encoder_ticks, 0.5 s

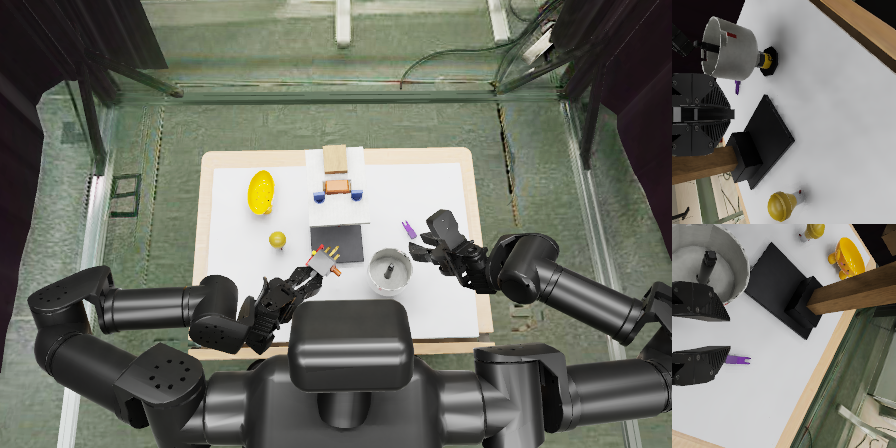R joints -17 -81 42 -136 -83 37 -23, 365 -202 164, 45 33 -83, 59 -81 -1, 29. L joints -56 63 -93 -147 -94 -27 -57, 288 54 178, 54 -46 -71, 65 76 0, 12. Camera 3 16 1334, 34 -1 -94, -2 -100 1
1856,1131,2531,497,1103,2474,1787,29,1407,2765,990,372,982,1744,1404,12

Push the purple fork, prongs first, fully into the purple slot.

1787,1300,2551,674,1074,2612,1721,30,1407,2765,990,372,982,1744,1404,0
